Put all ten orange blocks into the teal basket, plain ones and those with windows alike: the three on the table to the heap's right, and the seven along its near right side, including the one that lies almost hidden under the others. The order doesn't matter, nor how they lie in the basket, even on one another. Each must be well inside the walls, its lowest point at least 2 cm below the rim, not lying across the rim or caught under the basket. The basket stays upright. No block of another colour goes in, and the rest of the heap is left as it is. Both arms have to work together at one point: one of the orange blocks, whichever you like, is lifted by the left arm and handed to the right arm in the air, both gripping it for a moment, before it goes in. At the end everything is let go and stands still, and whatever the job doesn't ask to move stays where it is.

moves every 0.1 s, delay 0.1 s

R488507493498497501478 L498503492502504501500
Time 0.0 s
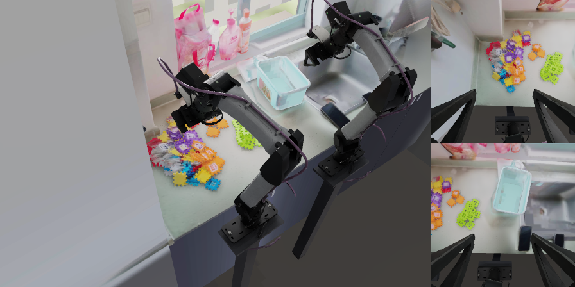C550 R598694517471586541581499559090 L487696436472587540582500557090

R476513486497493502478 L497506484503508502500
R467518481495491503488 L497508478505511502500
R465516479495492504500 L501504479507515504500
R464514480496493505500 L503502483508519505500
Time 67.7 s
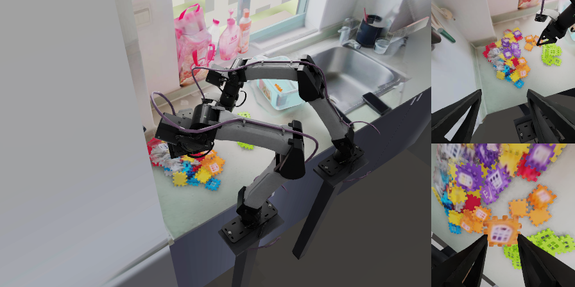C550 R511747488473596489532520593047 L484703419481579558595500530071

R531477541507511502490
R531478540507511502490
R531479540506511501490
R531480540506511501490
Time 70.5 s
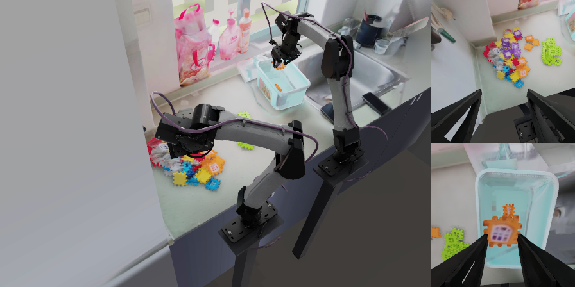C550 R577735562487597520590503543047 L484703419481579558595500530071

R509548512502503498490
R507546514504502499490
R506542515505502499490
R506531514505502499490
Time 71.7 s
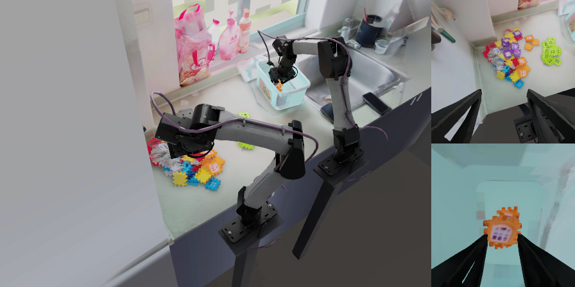C550 R578763563488597521591502542047 L484703419481579558595500530071

R508515505501502498490
R509515505501502498490
R509513504501502498490
R509510504500502498490
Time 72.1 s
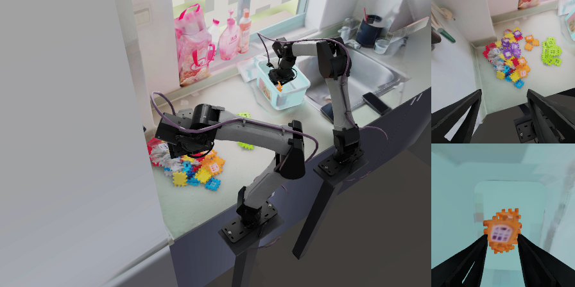C550 R578765563488597521591502542047 L484703419481579558595500530071

R509507505500502498490
R509506504500502498490
R509505504501502498490
R508504504
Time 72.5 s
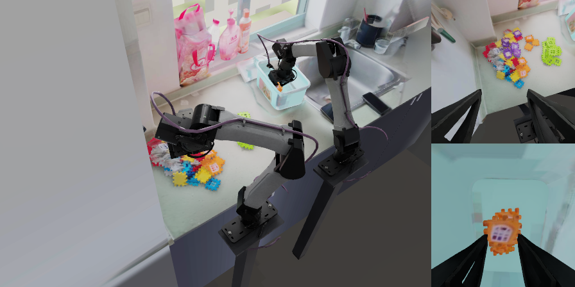C550 R578766563488597521591502542047 L484703419481579558595500530071

R507504504
R506504502
R503503500
hold
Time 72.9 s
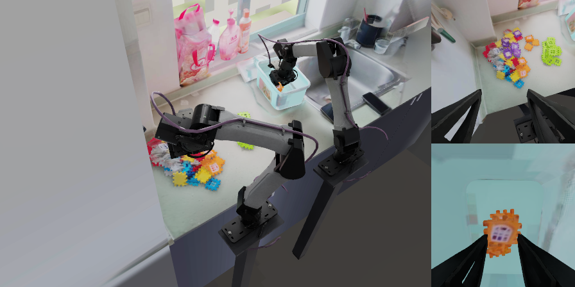C550 R580767565489597522592501540047 L484703419481579558595500530071

hold
hold
hold
R499500500500500500516
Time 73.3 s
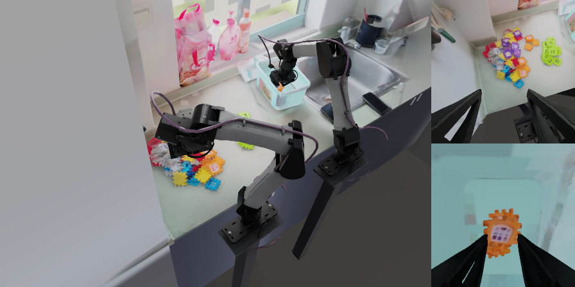C550 R580768565490597522592500540047 L484703419481579558595500530071

R499499500500500500516
R499499500500500500515
hold
hold
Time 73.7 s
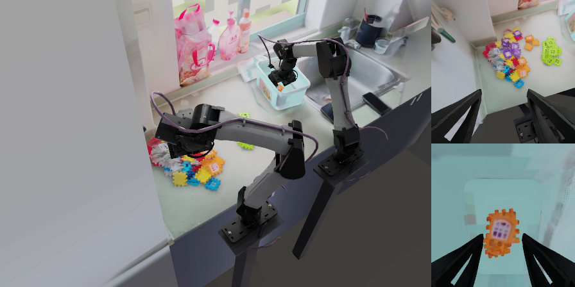C550 R581768565490597522592500540062 L484703419481579558595500530071

hold
R499477500
R499455500
R499433501
R499419501
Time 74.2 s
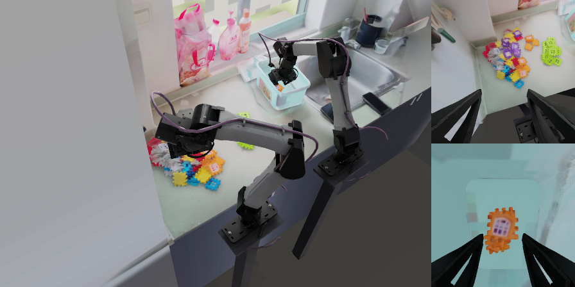C550 R580764565491597521592500540062 L484703419481579558595500530071

R495416488501497500500
R491418475500494499500
R486439461499491498500
R480458453498487497500
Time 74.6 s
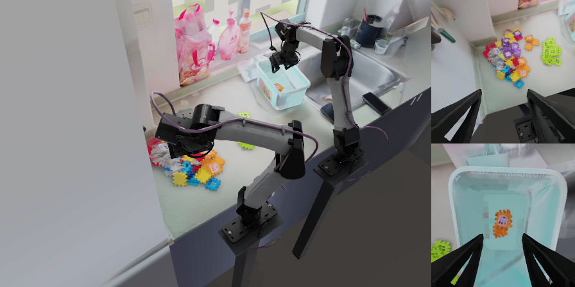C550 R578742565489597524591500542062 L484703419481579558595500530071

R478472451498486497500
R479483452499485497500
R480488455500485497500
R480488457501484497500
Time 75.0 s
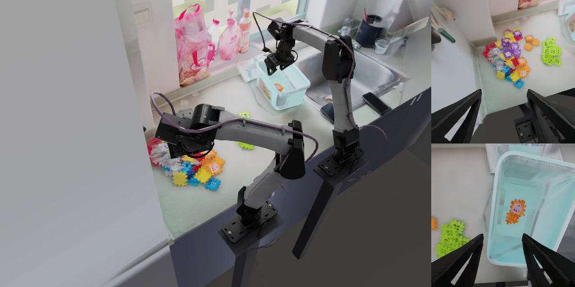C550 R571737551490598519584498555062 L484703419481579558595500530071

R478488460503483498500
R477489461504482499500
R479489464504484499500
R477490466505483500500
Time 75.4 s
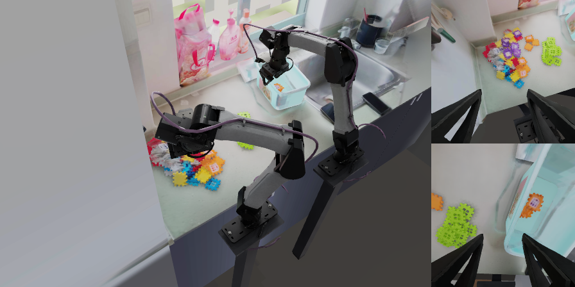C550 R564738537491598515573496569062 L484703419481579558595500530071

R477492467505483500500
R480493469504484500500
R479494469504483500500
R478495468505482500500
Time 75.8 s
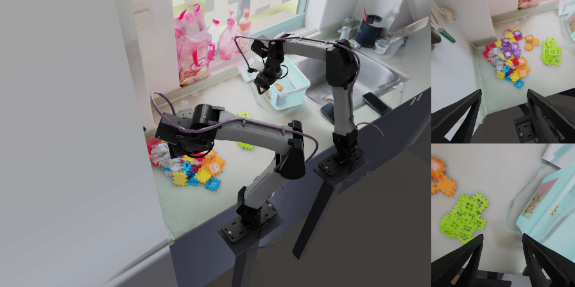C550 R557739526491599515559493580062 L484703419481579558595500530071

R481495471504484501500
R479495469504483501500
R478494469505483501500
R481494472504485501500
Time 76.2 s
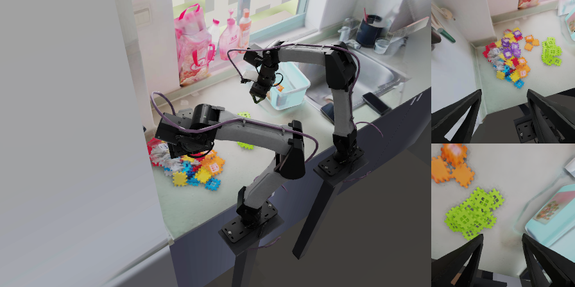C550 R551742516491599514544491589062 L484703419481579558595500530071

R480495469504483501500
R480495469504483501500
R483495473504485501500
R480495469504483501500
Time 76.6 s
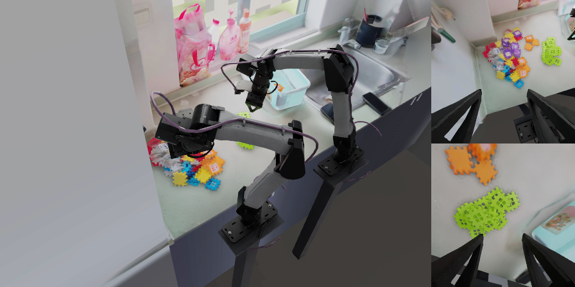C550 R545744506491599514528489595062 L484703419481579558595500530071

R480497469504482500500
R482498472503484500500
R481501469503484499500
R481505469503483499500
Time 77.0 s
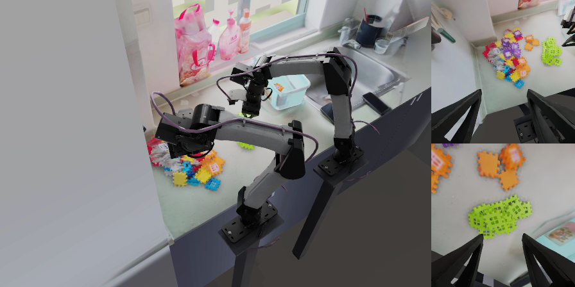C550 R539745496489598515510486598062 L484703419481579558595500530071

R482506471502485498500
R480508469502484498500
R478508468502483498500
R477504470503484499500
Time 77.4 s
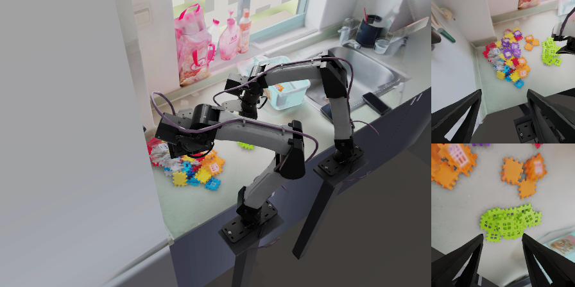C550 R534748486490598515493485599062 L484703419481579558595500530071

R474502468503484500500
R473502468503484501500
R474503468503484500500
R474504466503484500500
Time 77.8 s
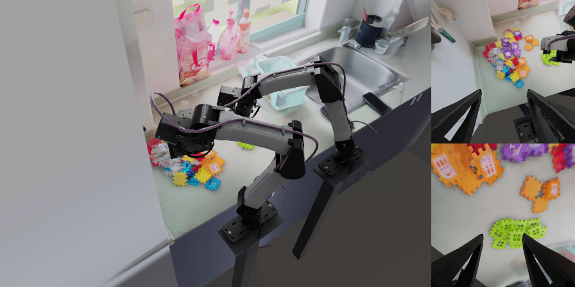C550 R527751475489598515476483596062 L484703419481579558595500530071

R474504465503484500500
R475504464503484499500
R475505463502485499500
R476506464502485499500
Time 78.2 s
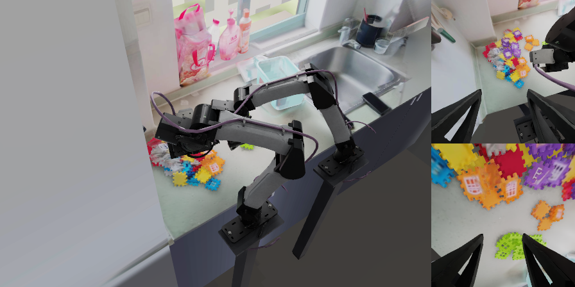C550 R519754463486598515460480590062 L484703419481579558595500530071

R480506467502487498500
R487504476502490498500
R489504481502493498500
R492505485501494498500
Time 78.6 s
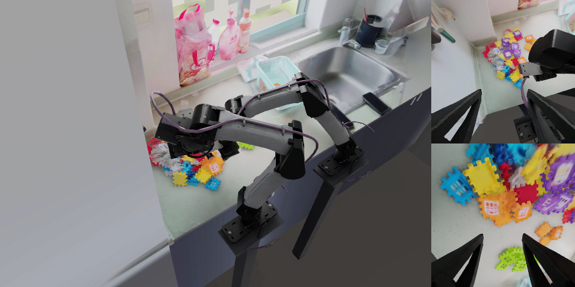C550 R512757453485598515449479584062 L484703419481579558595500530071

R492506487501495499500
R494506487501496499500
R494505488501496499500
R493502490500497500500
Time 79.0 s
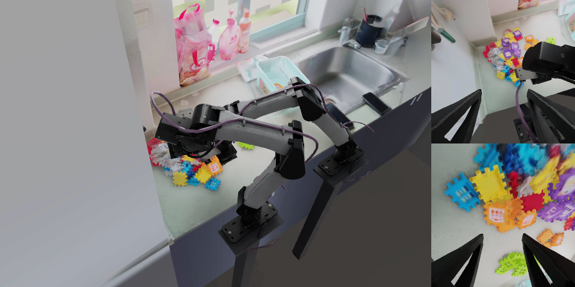C550 R510760450485598515446479581062 L484703419481579558595500530071

R494502491500497500500
R495502491
R494502490500497500500
R495501490500497500500
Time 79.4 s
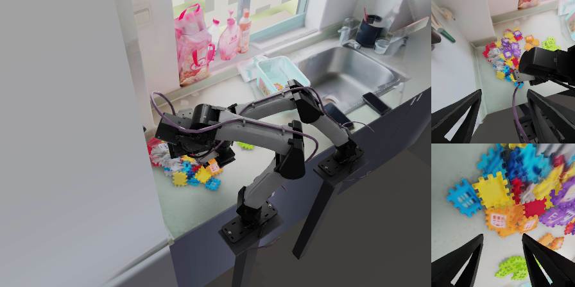C550 R508761448485598515444479580062 L484703419481579558595500530071

R497500493
R498498495
R498497496
R498497496
R498498496
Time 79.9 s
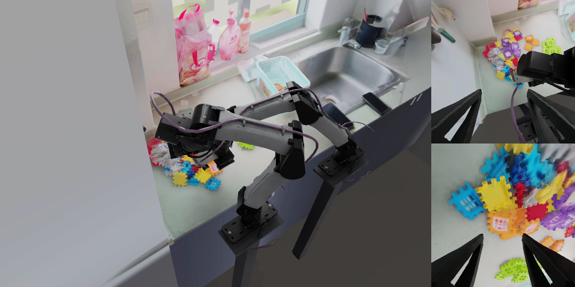C550 R507762447485598515443479579062 L484703419481579558595500530071

R500499497
R501500498
hold
hold
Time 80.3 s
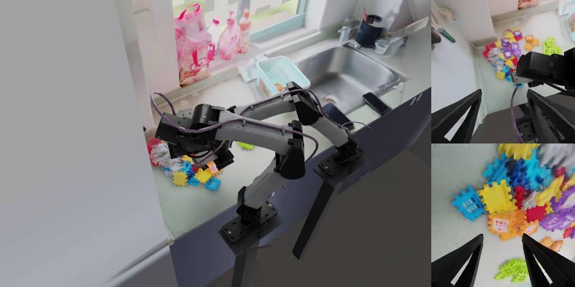C550 R507761446484598515442479579062 L484703419481579558595500530071

hold
hold
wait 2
R500508501500501500506
R500515502500502499506
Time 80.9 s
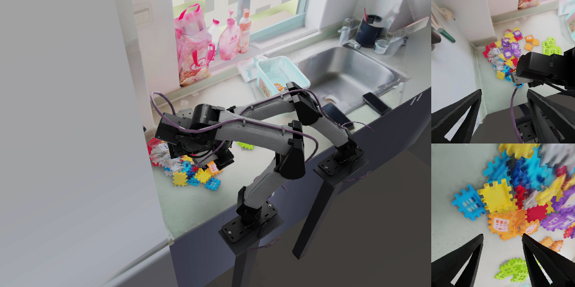C550 R507762446485598515442479579063 L484703419481579558595500530071

R500520502499503499500
R501522503499504499500
R500519503499504500500
R501517503499504500500
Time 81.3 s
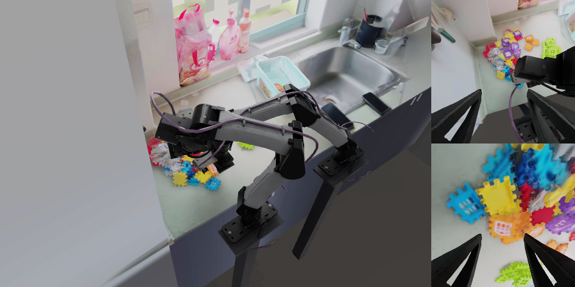C550 R507766446487598515442480579067 L484703419481579558595500530071

R501515503499504500500
R501516504499504500500
R502516504499505499500
R502515503499505499500
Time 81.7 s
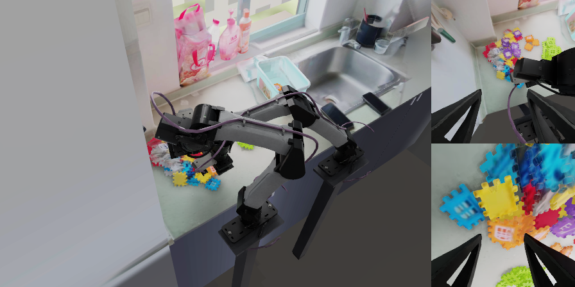C550 R507769446487598515443480580067 L484703419481579558595500530071

R502512503499504499500
R502508503499503500500
R501504503499503501500
R501504502499503501500
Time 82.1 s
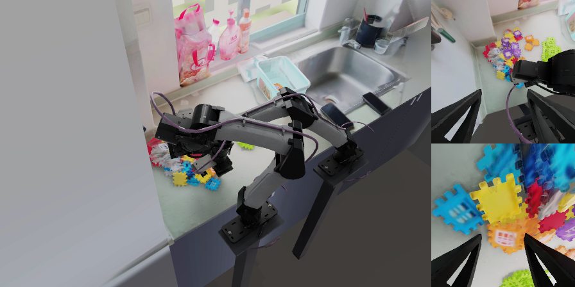C550 R507771446487598515444480580067 L484703419481579558595500530071

R502504502499503500500
R502503503499503500500
R502503502
R502502502
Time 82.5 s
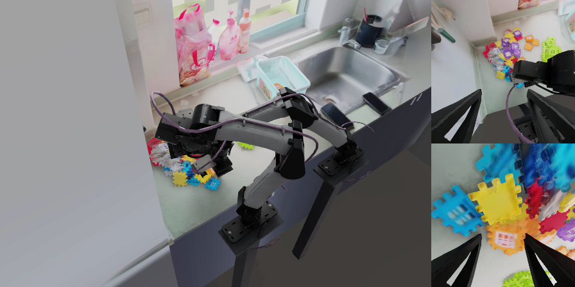C550 R507772446487598515445480581067 L484703419481579558595500530071

R501501502
R502501502
R502501502
R502501502
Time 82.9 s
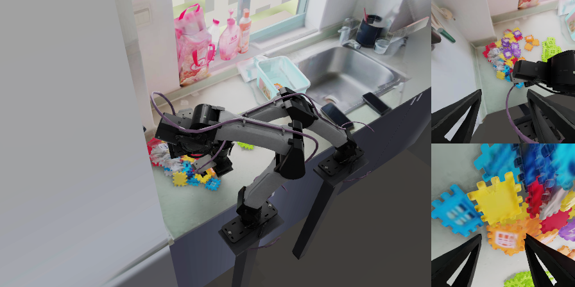C550 R507772446487598515446481582067 L484703419481579558595500530071

R502500501
R501500501
hold
hold
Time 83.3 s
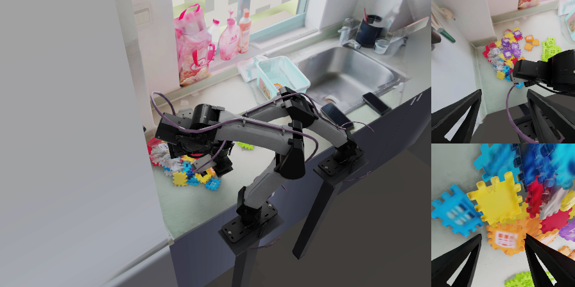C550 R507772446487598514446481582067 L484703419481579558595500530071

R500500501500500500460
R500500501500500500460
R500500500500500500460
R501500498499499499460
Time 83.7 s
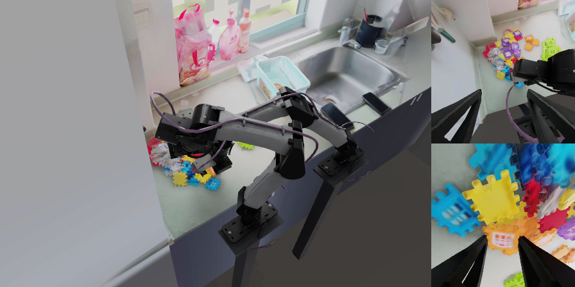C550 R507772447487598515446480582047 L484703419481579558595500530071

R501500498500499499460
R501500498500499500460
hold
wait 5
R502478499499501500490
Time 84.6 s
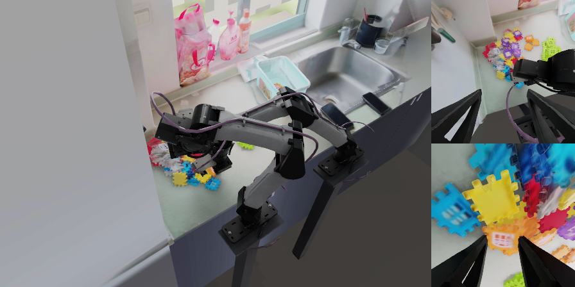C550 R507772447487598515446480582047 L484703419481579558595500530071

R504456500499502500490
R511438508498506500490
R511421515497509503490
R505431514497508506490
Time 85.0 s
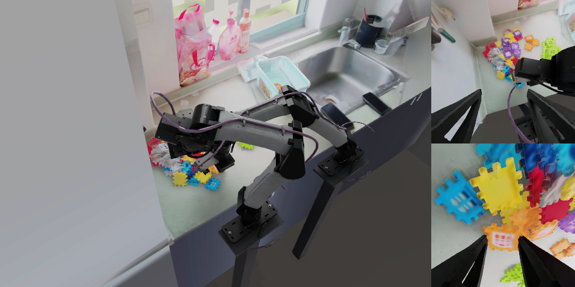C550 R510767447492599515446483583047 L484703419481579558595500530071

R508446522498510506490
R515463526498512505490
R521472530498513503490
R522473535498515504490
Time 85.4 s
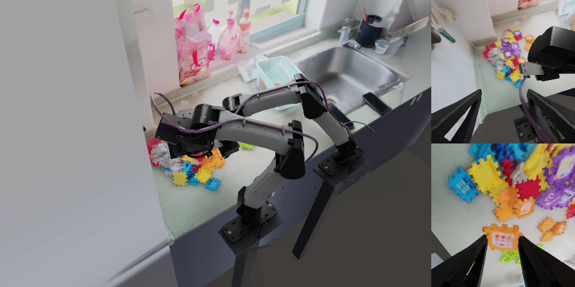C550 R515754454492599514454484587047 L484703419481579558595500530071

R519471536498516506490
R518472535498516507490
R517474535498517508490
R516475535498517508490
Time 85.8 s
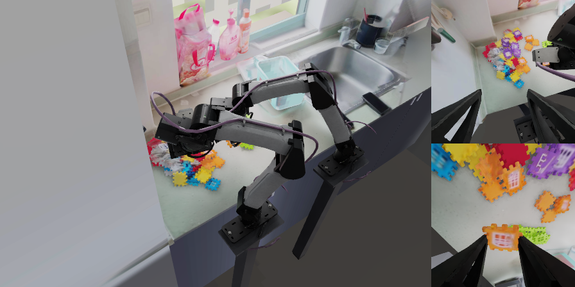C550 R525750466495599514468486594047 L484703419481579558595500530071

R515476535498517508490
R514476535499518508490
R515477535499519508490
R514478532499517508490
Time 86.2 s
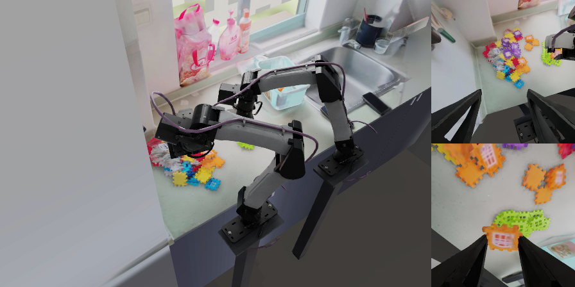C550 R533747477496599512485487598047 L484703419481579558595500530071

R515478533499518508490
R516477534500519508490
R514478531500517507490
R516478532500518507490
